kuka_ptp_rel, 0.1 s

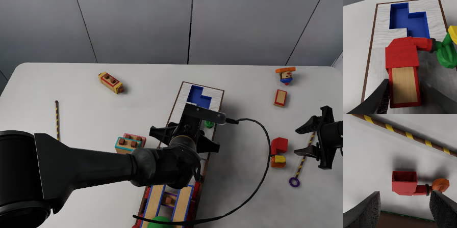R joints -28 101 -48 42 48 45, 304 -344 69, 27 41 -87, -95 26 -17, 55. L joints -65 111 -65 69 41 -103, 311 -29 110, 73 -10 -67, -21 -98 -8, 31. Camera -35 5 665, 58 1 -81, 1 -100 0

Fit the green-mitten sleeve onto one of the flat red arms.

R: PTP_REL {A1 0.12, A2 0.25, A3 -0.06, A4 -0.07, A5 -0.18, A6 0.01}
R: GRIP(54.8)
L: PTP_REL {A1 -0.03, A2 0.01, A3 0.04, A4 0.09, A5 0.00, A6 -0.08}
L: GRIP(17.9)
